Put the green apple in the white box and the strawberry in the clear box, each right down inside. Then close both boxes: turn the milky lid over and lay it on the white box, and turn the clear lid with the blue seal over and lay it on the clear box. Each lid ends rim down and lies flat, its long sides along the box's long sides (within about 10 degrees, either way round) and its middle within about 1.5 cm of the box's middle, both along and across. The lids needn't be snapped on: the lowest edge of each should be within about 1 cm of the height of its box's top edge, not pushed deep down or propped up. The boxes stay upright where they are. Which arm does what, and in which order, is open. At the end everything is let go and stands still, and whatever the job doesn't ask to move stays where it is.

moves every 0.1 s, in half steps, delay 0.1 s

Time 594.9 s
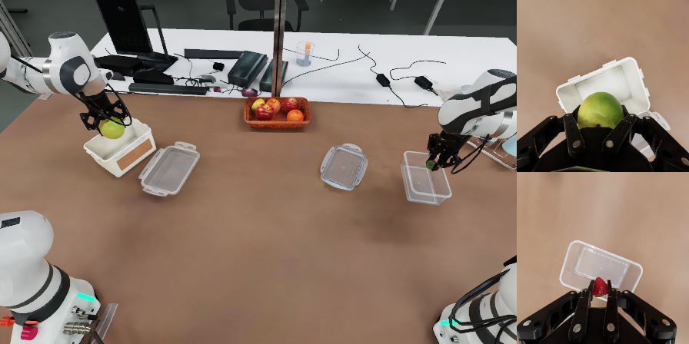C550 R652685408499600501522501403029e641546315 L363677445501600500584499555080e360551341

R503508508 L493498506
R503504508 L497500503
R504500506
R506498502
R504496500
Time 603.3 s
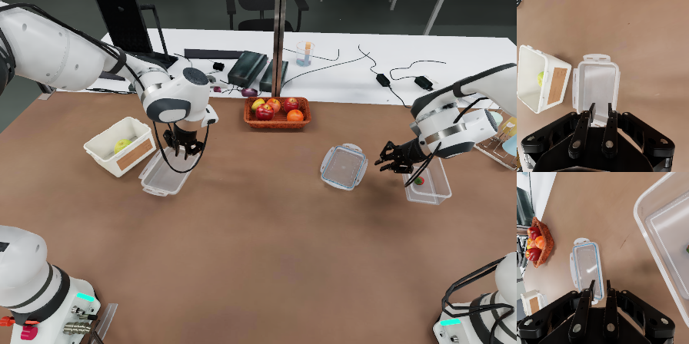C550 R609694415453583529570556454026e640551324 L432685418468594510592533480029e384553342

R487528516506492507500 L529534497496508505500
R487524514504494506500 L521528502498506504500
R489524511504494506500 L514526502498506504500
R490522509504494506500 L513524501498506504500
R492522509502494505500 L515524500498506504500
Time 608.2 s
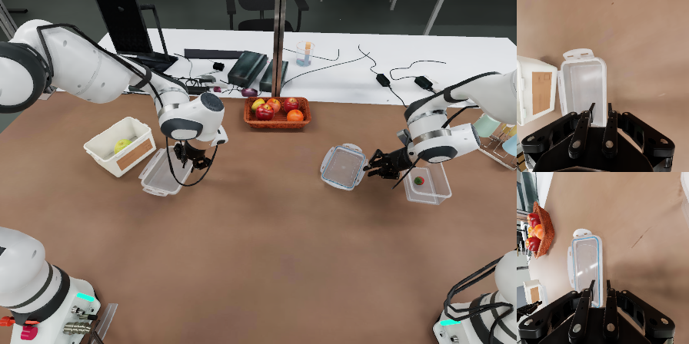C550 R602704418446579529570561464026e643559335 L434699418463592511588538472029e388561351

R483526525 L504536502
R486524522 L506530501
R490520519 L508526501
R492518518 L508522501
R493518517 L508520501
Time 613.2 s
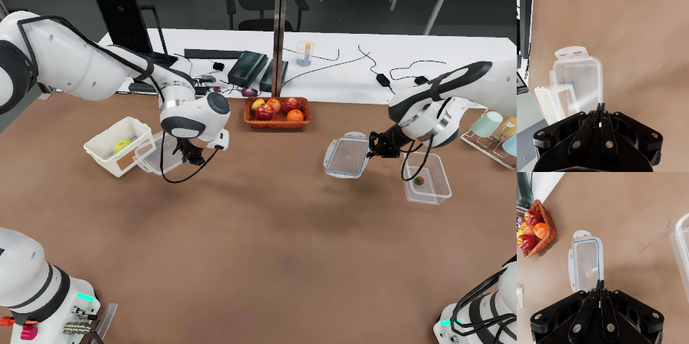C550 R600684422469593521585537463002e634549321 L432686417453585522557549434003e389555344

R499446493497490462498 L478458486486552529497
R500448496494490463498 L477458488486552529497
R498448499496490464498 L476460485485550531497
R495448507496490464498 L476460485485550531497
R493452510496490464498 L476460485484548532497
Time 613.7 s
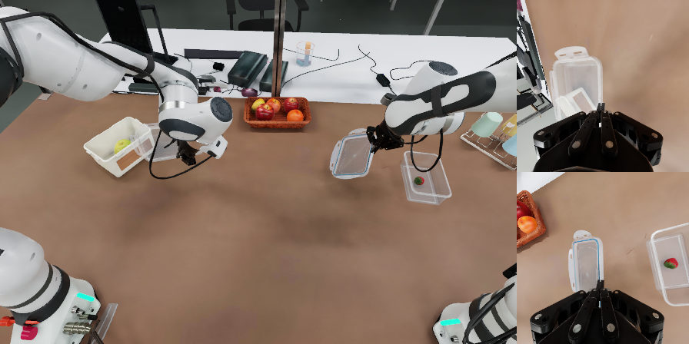C550 R601676419492599515593513466002e630546315 L429678415446579530525549417003e388552338

R491454511496490464498 L476462485484548532497
R490458513497490462498 L476462485483548534497
R489462515497490462498 L476462485481546533497
R489466517495488461498 L474464485481546535497
R488470519495488461498 L476464485481546535497
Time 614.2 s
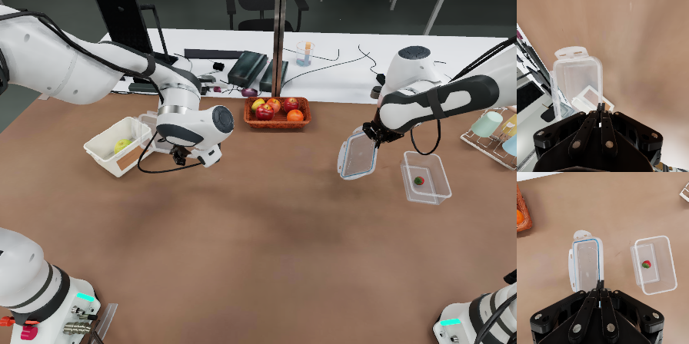C550 R602669418515598510595489470002e628546313 L425672413440570538492542409003e388549333

R486476522495488461498 L474464485480544537497
R485484526495488461498 L474464485479544539497
R482490527495488461498 L474464485477542538497
R481494529495488461498 L476466485477542538497
R481496529495488461498 L476466485477540540497
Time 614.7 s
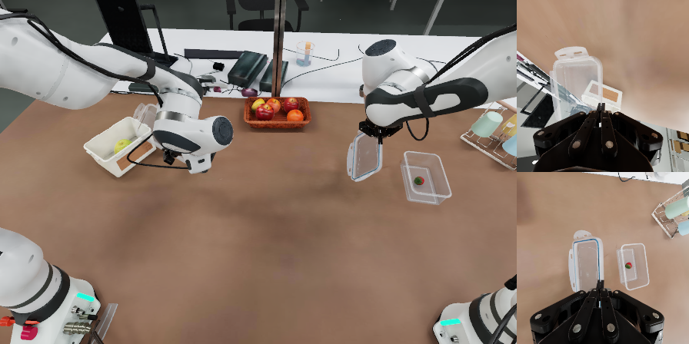C550 R603664417538592507590465475002e623548316 L421666411435561544462525411003e388547329

R479496528495488461498 L474468485477540540497
R479496528495488461498 L477468484476538542497
R478498527495488461498 L477470484476538542497
R478500527493488460498 L477470484475536544497
R478504527493488460498 L477472484475536544497
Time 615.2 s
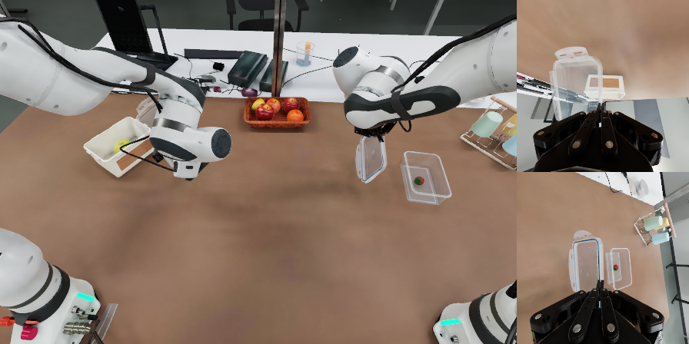C550 R603662418559581504580443481002e616553321 L417660409430551550441500419003e387545325

R476506527493486460498 L476472485475534544497
R476510527495486461498 L478474486473532543497
R476512527495486461498 L478474486472532545497
R476514525495488461498 L478476486472530547497
R476516525494488458498 L478478486472530547497
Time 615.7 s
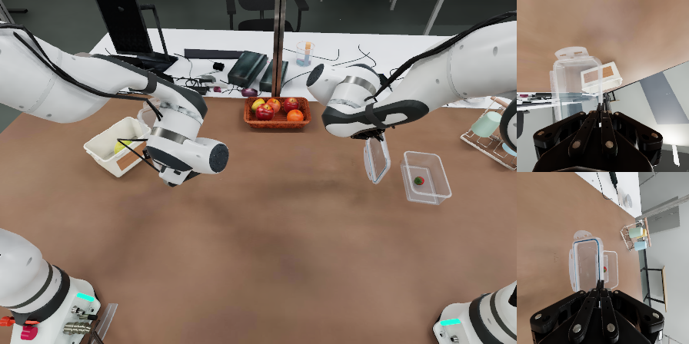C550 R603662418576565504565425488002e608560327 L412656406427540556433471432003e388545322

R478520526494488458498 L480482485472528547497
R478524526494488458498 L480484485472528547497
R476530525493486460498 L482486486471526548497
R476534525491486459498 L481488488471524548497
R477536523491486459498 L483492489470522550497
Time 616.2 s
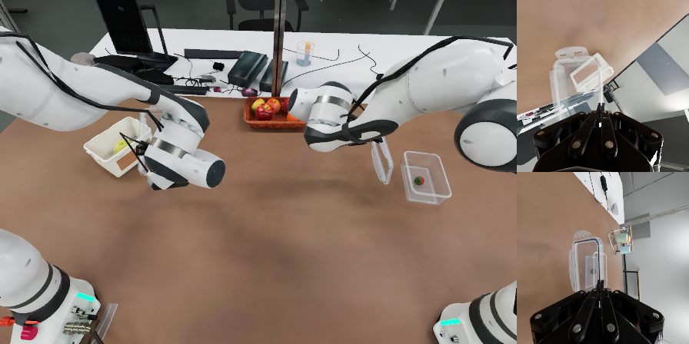C550 R603664418589545505545411494002e599570332 L408652404425528560437442448003e388545321

R477538523491488464498 L487500490472520545497
R477536523492488468498 L491508492475518539497
R477532523492488473498 L496514494478514532497
R479526524492490479498 L498516495480512526497
R480522522491490481498 L500518496482510523497
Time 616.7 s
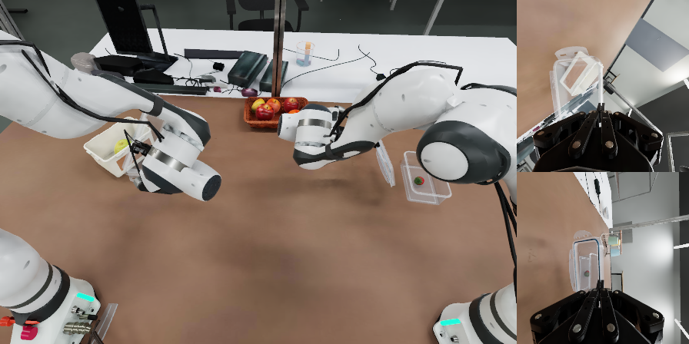C550 R603670419596528507528404497002e591580336 L405650402425518563448424461003e389545321

R481522520493490482498 L501520498484510523497
R480522517493490482498 L501520498484508523497
R480520517493490486498 L503520499485508520497
R478516517494490489498 L505520498488506512497
R480512517494492493498 L506518501490506509497
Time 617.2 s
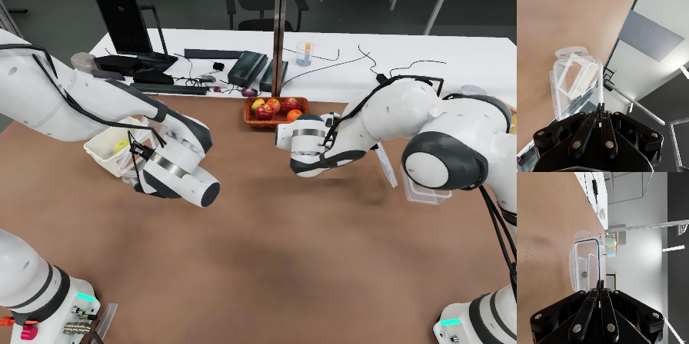C550 R602673419598520508521402499002e588586337 L404651401425514564455417466003e390546323

R480506516493492495498 L506514501491504507497
R480506516493492495498 L508514501491504505497
R481506514493492495498 L508514501493504506497
R484508513495494496498 L506514501494504504497
R488508508 L504512502
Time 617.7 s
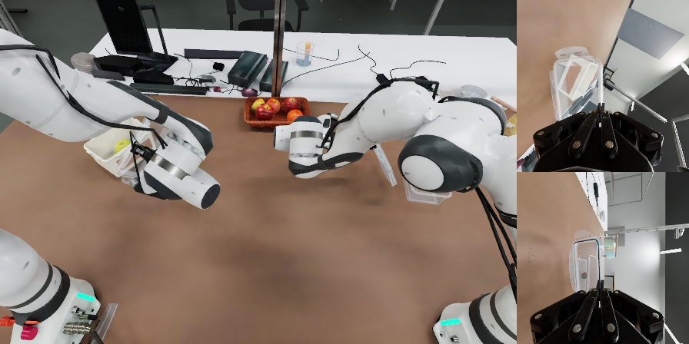C550 R601673421598519510519402502002e587588337 L405652401426514565456416469003e390546324

R494506504 L502508501
hold
hold
R504496502
R503496499 L499496502
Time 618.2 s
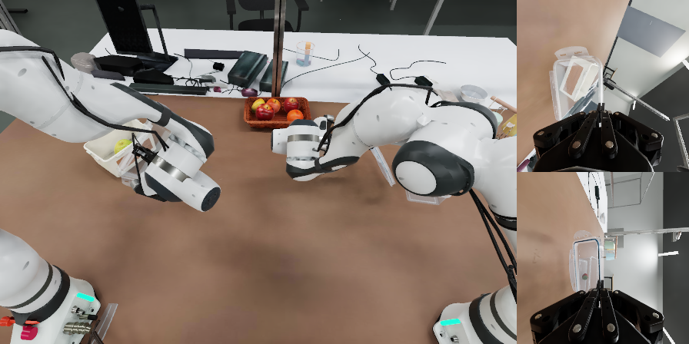C550 R600674421598518510518402503002e586590337 L405653401426515566457415470003e391546325

L499496502
L499496502
hold
hold
hold
hold
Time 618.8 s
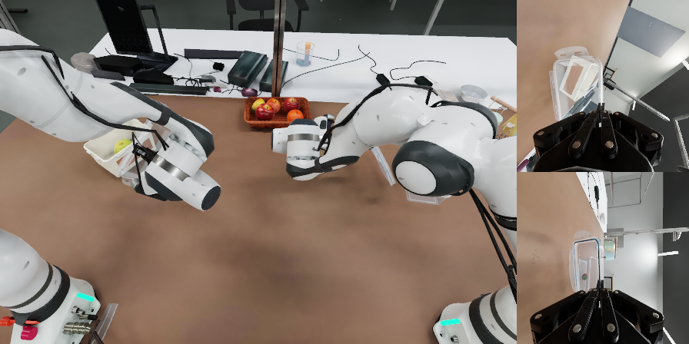C550 R600674422598518510518402502002e586590337 L405653402426515565457415470003e391546325

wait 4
R502500496
R502502496
hold
hold
hold
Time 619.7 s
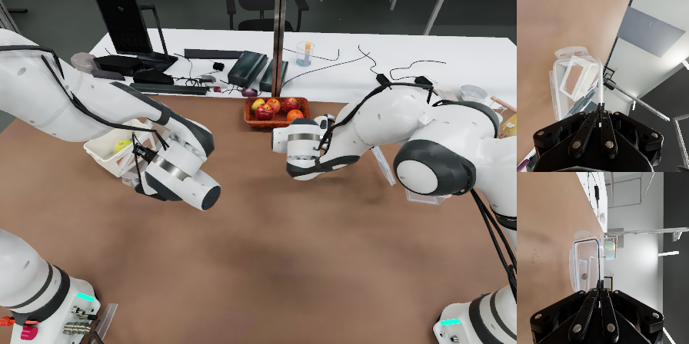C550 R600673421598518510518402503002e586589337 L405653402426515565457415470003e391546325

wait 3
R496510500 L496502498496502509497
R494518499 L493506497491502516497
R485530500 L492514494486506529497
R478540500 L491526492480508537497
R468546499503500503498 L492540492477508544497
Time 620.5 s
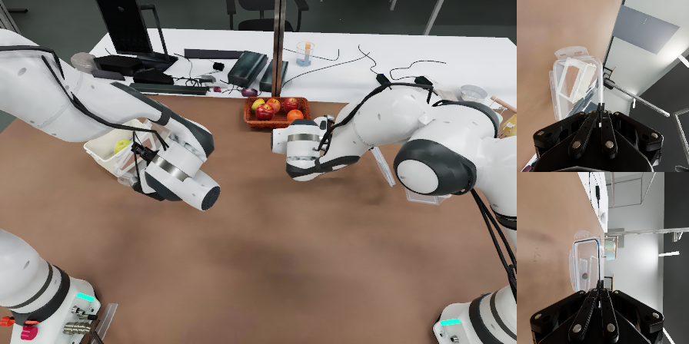C550 R599675420598518510518402504002e586590337 L403651401425511565466409476003e392548327

R456550501503502508498 L495554491475508548497
R445550503502502516498 L498566490474508550497
R436550501501504522498 L501576494474506550497
R433552500500504530498 L508582492478504543497
R433558500499504534498 L515586491483504536497
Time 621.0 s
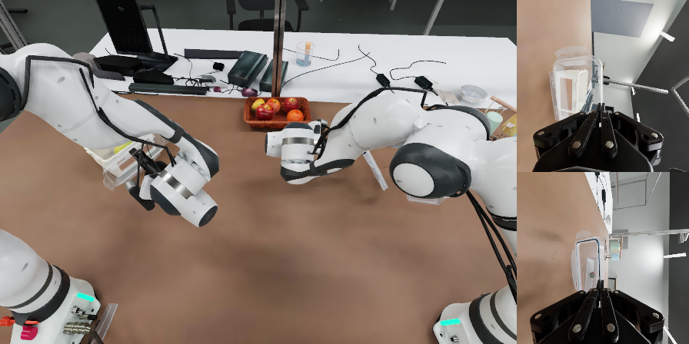C550 R591680420596526512525403505002e585592338 L401658399426499568493401492003e397554336

R437566499497504538498 L529582482488502523497
R444570498498506540498 L541576474490502513497
R453572498497506542498 L555566463487502499497
R458572497496506544498 L564558451485500489497
R466570494495506542498 L565558439479498478497
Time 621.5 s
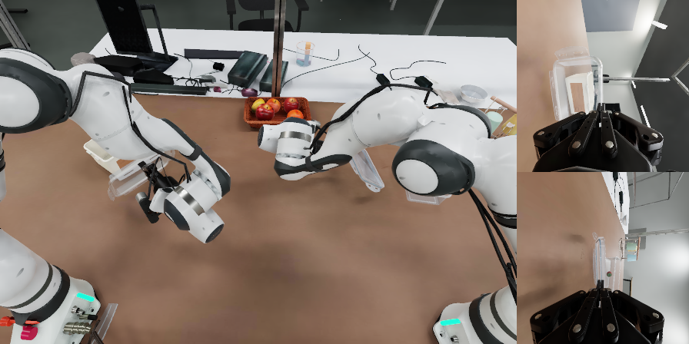C550 R581690420588546511545411507002e587591339 L407669395428500569500400500003e404562344

R471568492496506540498 L566562430471498470497
R481556490497506532498 L564574431465498465497
R486546487498506525498 L557580437461498459497
R491530485497506516498 L545586445459496459497
R493522486498506510498 L534590449457494458497
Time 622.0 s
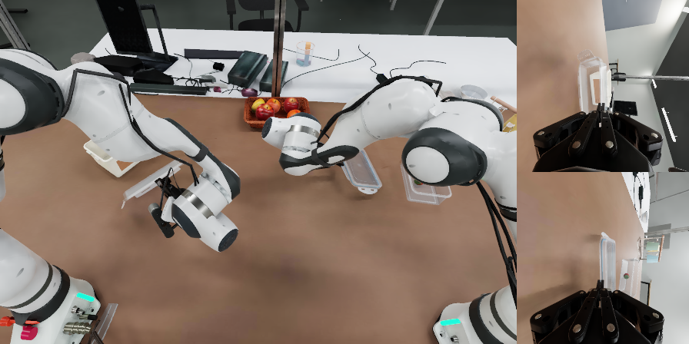C550 R578697420579560510560420508002e590588340 L421680385431527568480404519003e404561342

R495504487499506506498 L523588456460494461497
R495492487499506506498 L514586456463496465497
R498466488498506504498 L505566463472496473497
R503442488499508502498 L496546468479496482497
R517422485498512495498 L491508475489496491497
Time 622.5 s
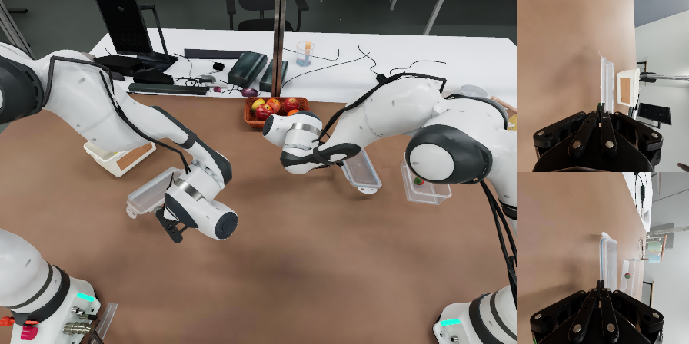C550 R578694421578561510561421507002e591586340 L426693381439552559462415536003e398557341

R531412483497514492498 L492478479493496495497
R541424480496514490498 L486446487496496498497
R549440482496512490498 L480420496499496502497
R553456483494512489498 L475410502503496503497
R557470483494512489498 L465410516507494505497
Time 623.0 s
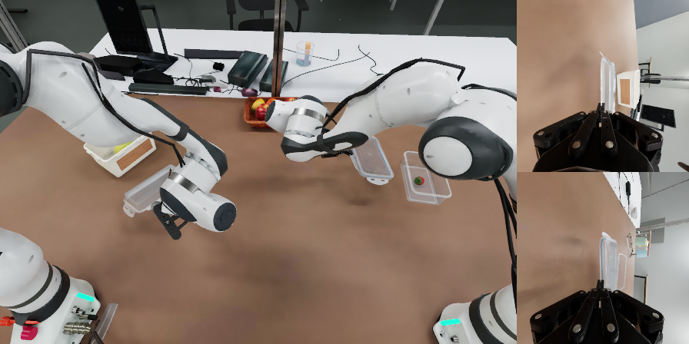C550 R584679419583556505556417502002e594580338 L425684381438553558462415537003e394552336

R561478485494512489498 L457414525508494506497
R563482485496510490498 L450420531508492508497
R547488487496508494498 L459446520504494506497
R549490486496508494498 L454458526504492506497
R553492488497508492498 L448466535506492507497
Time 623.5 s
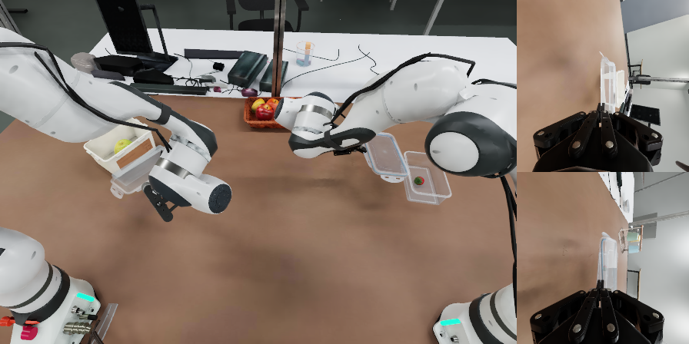C550 R594675418586551500551414500002e596578338 L420670388435547559466412532003e389546325

R562492487498508490498 L441466547505492509497
R548496490497506492498 L451476538504494506497
R550498491499506491498 L450482551506496507497
R553500492499508491498 L447488558508496508497
R562502492500508489498 L441492568509496510497
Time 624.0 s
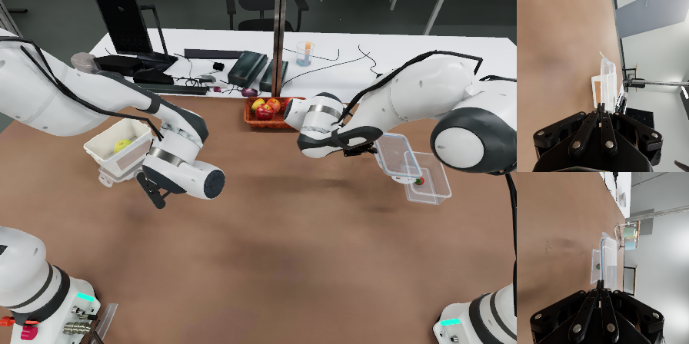C550 R603675416588547496547412500002e598576338 L411665396430542558468409528003e387545323

R550502495502506490498 L451498553508498508497
R552504496502506490498 L452508556506498507497
R554506497503506488498 L452518558506498507497
R560508497503506488498 L445526568507496509497
R550506500505504489498 L456532553503496508497
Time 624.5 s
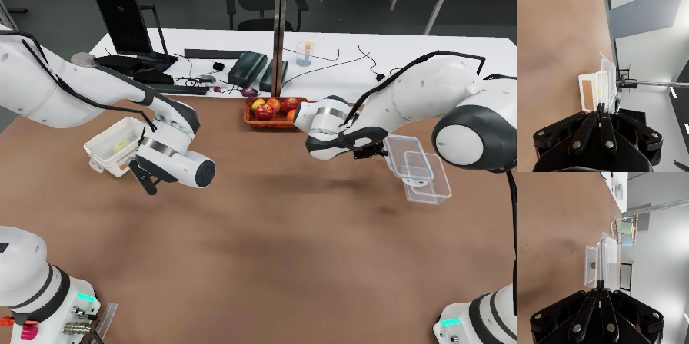C550 R613677414590542491542409499002e600576339 L401662408427534559474406522003e385546327

R551512502503504488498 L457542556504494506497
R553516503503504488498 L459548561507494505497
R558520503504506486498 L454550572508492506497
R547520507505504489498 L465548557507492503497
R546526509505504489498 L463556556507492503497
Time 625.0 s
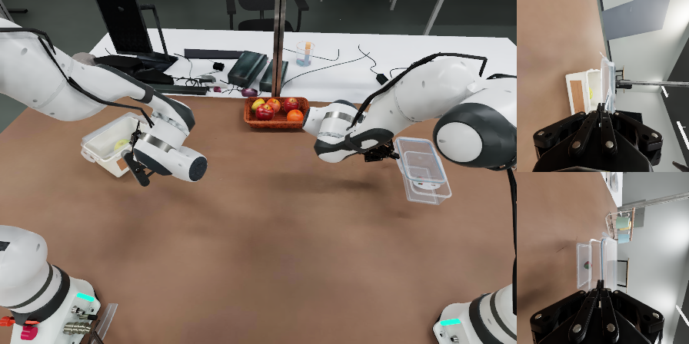C550 R623678412592537487537407498002e601576340 L391665419424528559479404519003e384549335

R544530510504502491498 L466556555507494503497
R542532509504502491498 L466554555509494504497
R539532510504502491498 L468554549509494504497
R529526513504502491498 L477548538508494501497
R524524515503500493498 L483548530506496501497
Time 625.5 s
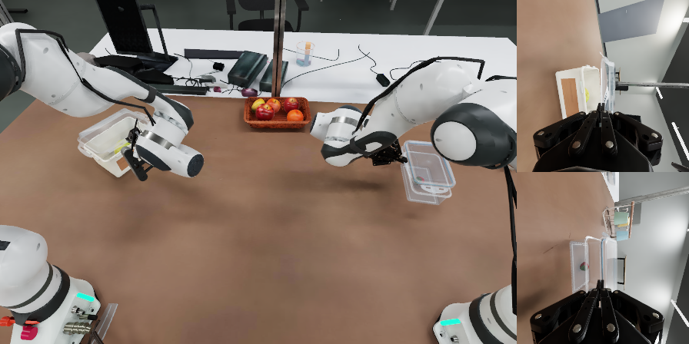C550 R630682411593533484533406497002e602578342 L385669428421523557483403516003e384554344

R519522517504498495498 L487544525505498498497
R517520516504498495498 L488540523
R515520515504498495498 L487538521505498498497
R515518515504498495498 L488538519
R515520515504498495498 L489540517
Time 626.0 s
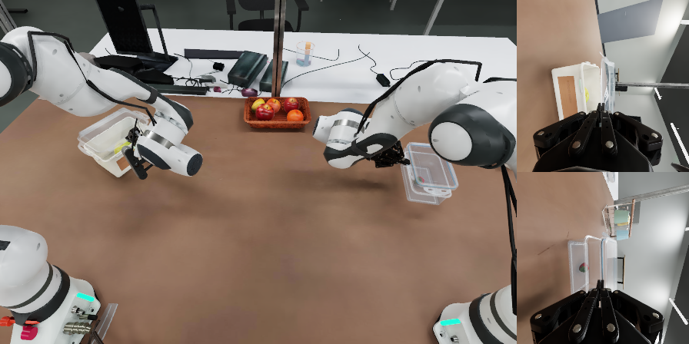C550 R632684410593532484532405497002e602579343 L382672431421522557484402515003e383557349

R515520515504498495498 L489540517
R515518515 L491540516505498498497
R513516514 L493538512
R511514515 L497536507
R508512517 L498532504
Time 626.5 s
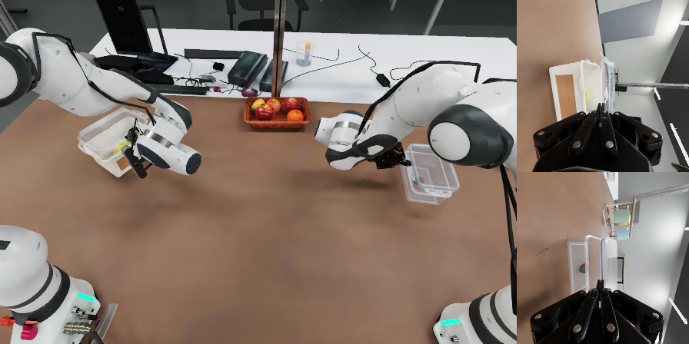C550 R634685410593532483532405497002e603580343 L381673434421521557484402514003e383558350

R506510516 L498530504
R506510516 L498528504
R506510516 L498528504
R505510513 L499526502
R502506512 L499520502
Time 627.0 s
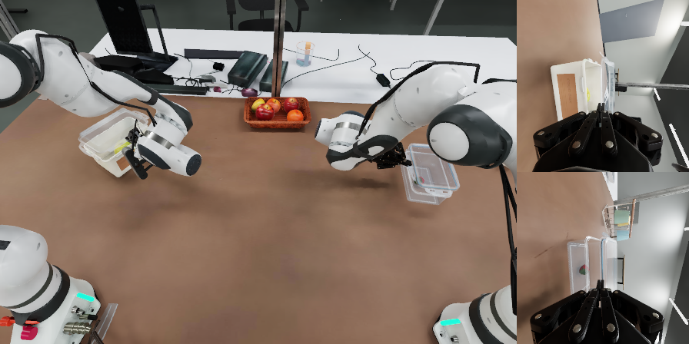C550 R635686411594531484531405496002e602580344 L381676434421521557483402513003e383560352

R497502507 L502510501
R493498506
R493496506 L504494500
R495496502 L503490499
R498496499 L501490498
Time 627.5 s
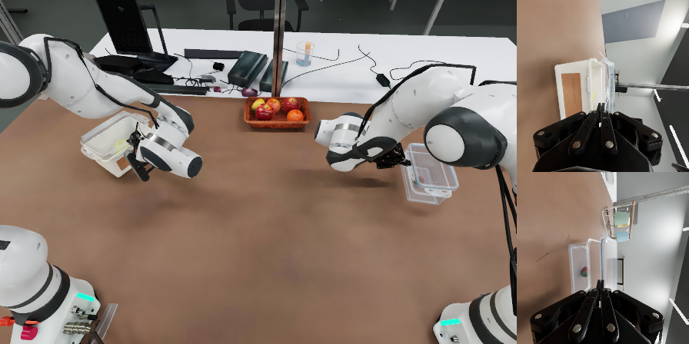C550 R634687413594531486531405495002e602581344 L381678434420521557482402512003e383562354

L499492497
R502498496 L499492497
R502498496 L497492497
R502498496 L497492497
L497494497
L497496497
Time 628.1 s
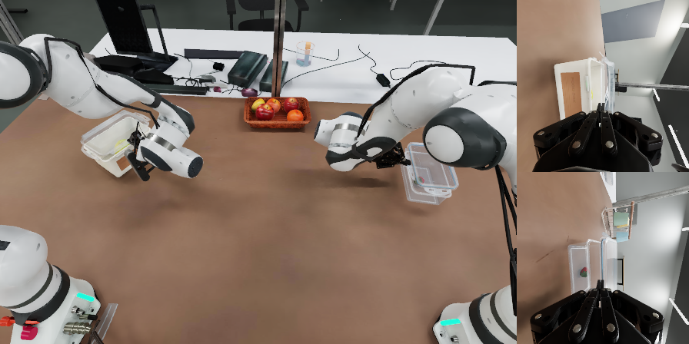C550 R635686413594531485530405495002e602581344 L381677434421521557483402512003e384562354

L498498495
L498500495
L500502496
hold
hold
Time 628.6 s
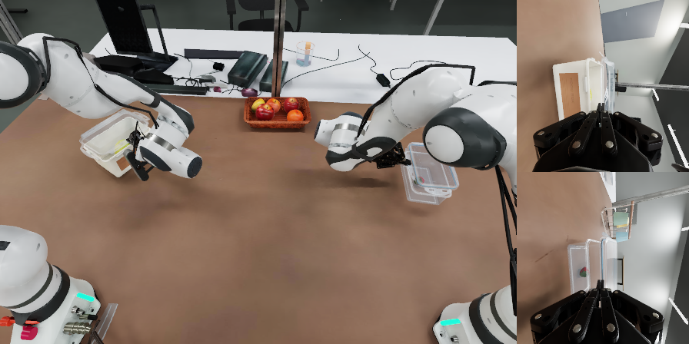C550 R635686412594530485530405495002e602582344 L381677434421520557483402512003e384561353

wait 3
R498508499 L500508500
R498514499 L500514500
R498522499 L500522500
R498530499 L500530500
R498532499 L500534500
R497534501 L502540501
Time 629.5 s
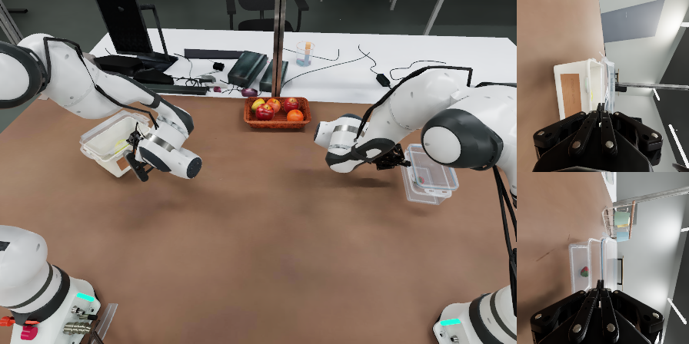C550 R635688412594529485529404497002e601583345 L380678434421521557483402513003e384561354

R497530503 L504540502
R497526503 L505538504
R497520503 L506530507
R497516503505502504498 L507524509
R497512503505502504498 L506520511
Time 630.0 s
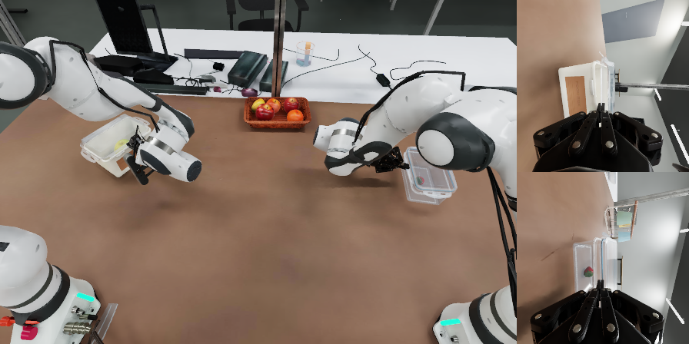C550 R635691412595529485529404498002e601585346 L380681432421522557483402514003e384563355

R496512500505502504498 L506520511
R497512501505502504498 L506520511
R498512499505502504498 L506518511
R498510499503502503538 L503514508502500501537
R499508497503502503538 L502510505499500502537
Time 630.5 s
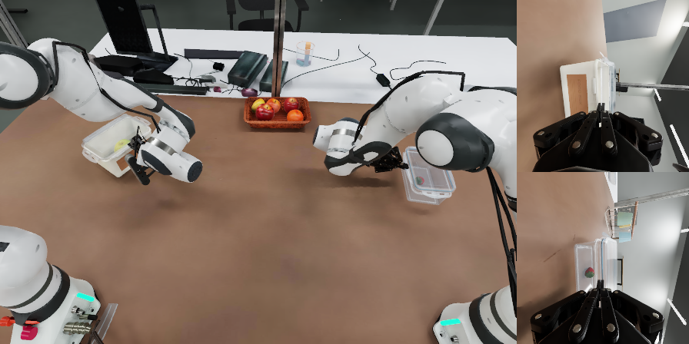C550 R635692413594530485530405496002e601585346 L381683434421521557482402512003e385564356

R499506497501502503537 L501504503499500502536
R501504498501502503525 L500498500500500500524
R501504498499502502512 L500494500500500500512
L499492497
L499492497
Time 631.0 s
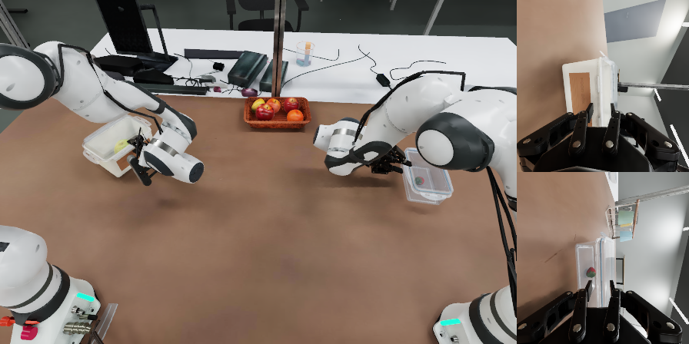C550 R635693412594531484530405495040e601585346 L381684434421521557483402512039e385566358

L499492497
L499492497
L499492497
L499492497
L499494497
R488494502 L509492489
R477492503 L517492481
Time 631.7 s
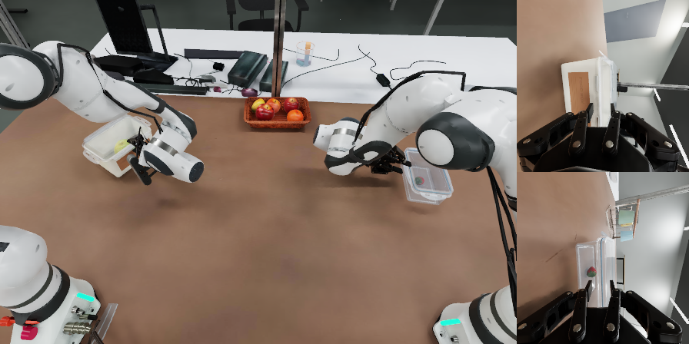C550 R634693412594531484531405495040e601586346 L381683435421521557483402512039e385565357

R461482505 L532488470
R449472507 L541482459
R440454509 L549466451
R433440510 L551452448
R438436508 L544446453
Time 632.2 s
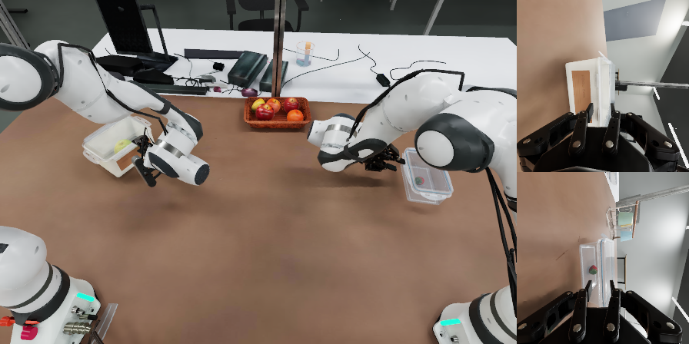C550 R626688414593533484532406494040e599586345 L389680430422521558482402511039e387564355

R447436508 L535444458
R466454503 L517462470
R485470500 L503478477495496502500
R495482496 L492494483495494502500
R500486496 L489504485495494502500
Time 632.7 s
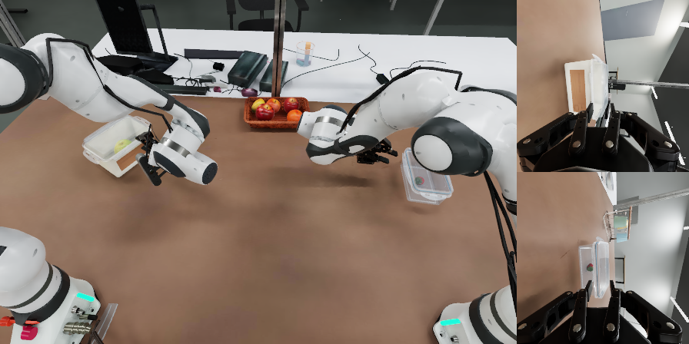C550 R619682415593532485532405494040e597586344 L395672426422520559483402511039e389560350

R502486496 L490506487495494502500
R502486496 L492506488495496502500
R500488496 L495506491
R499490497 L498504495
R498492499
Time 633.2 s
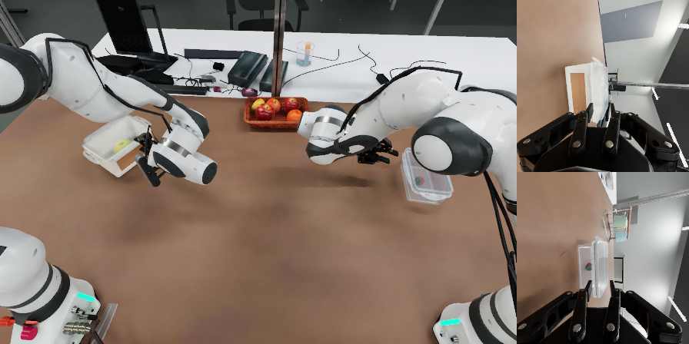C550 R619681415594531484531405496040e597586344 L394673425421521557483402512039e389559350

R500494500
R500496500
hold
hold
hold
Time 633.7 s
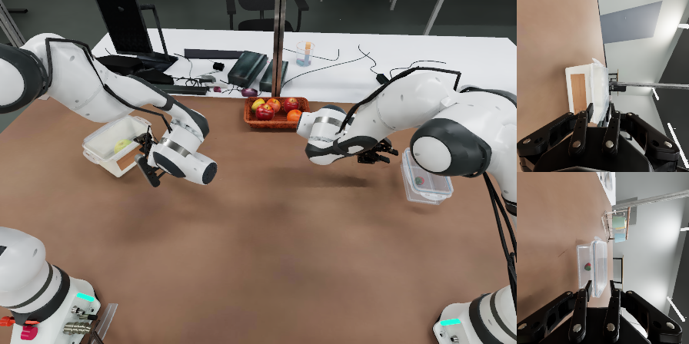C550 R619681415594531484530405496040e596586344 L394673425421521557483402513039e389559350

hold
hold
hold
hold
hold
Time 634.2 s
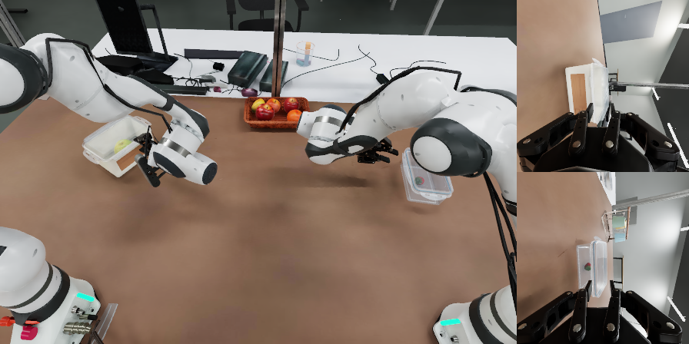C550 R619680415594531484530405496040e596586343 L394673425421521557484402513039e389559350

hold
hold
hold
hold
hold
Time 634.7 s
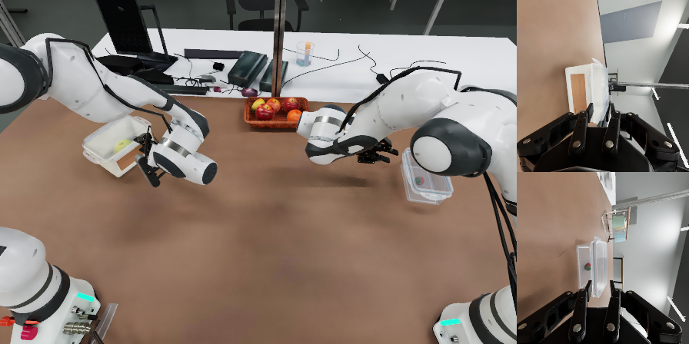C550 R619680415594531484530405496040e596586343 L394673425421521557484402513039e389559350

done
